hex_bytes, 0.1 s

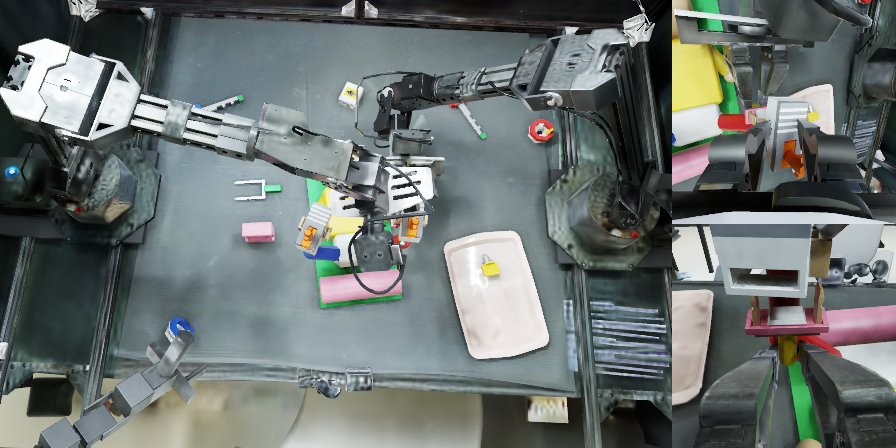R 125 815 239, 2 17 -99, -100 0 -2, 11. L 118 723 237, 49 87 1, 87 -49 2, 24. Camera 909, 1 96 28, 100 -1 0

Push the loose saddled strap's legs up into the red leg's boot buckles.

7FE7FC808800800800FFF800800800800800800AE4
